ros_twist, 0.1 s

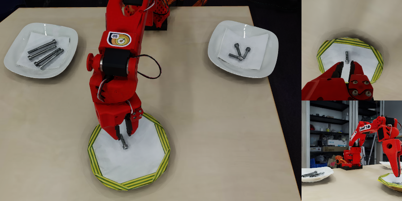R 299 -31 40, 24 -4 -97, -39 91 -13, 13. Camera 460 10 457, -47 0 -88, 0 100 0

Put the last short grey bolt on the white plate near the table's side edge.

twist: {linear: {x: 0.001, y: -0.008, z: -0.060}, angular: {x: 0.01, y: 0.11, z: -0.03}}
gripper: {position: 0.012}
